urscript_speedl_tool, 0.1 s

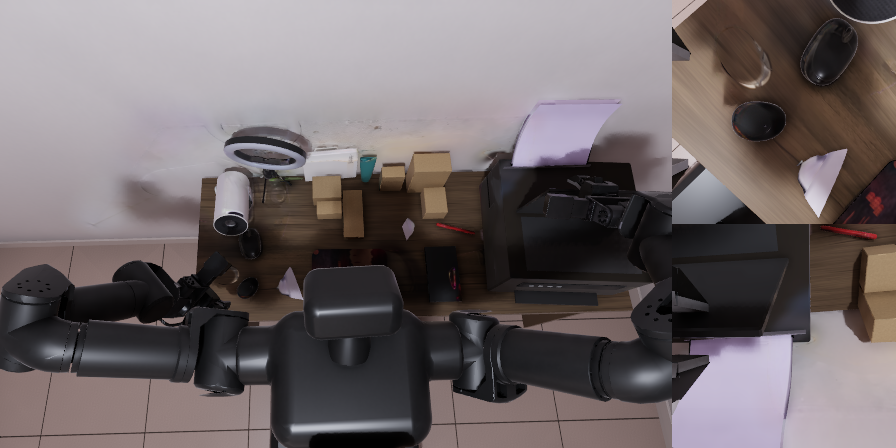R 546 938 407, 2 79 61, 4 -61 79, 33. L -327 1202 210, 18 97 18, 72 0 -69, 72. Camera 1332, 0 95 33, 100 0 0

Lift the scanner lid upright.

speedl(in_tool([-0.002, 0.051, 0.045, 0.22, -0.01, 0.04]), a=5) # right
rq_move(177) # right
speedl(in_tool([0.000, 0.000, 0.000, 0.00, 0.00, 0.00]), a=5) # left
rq_move(82) # left
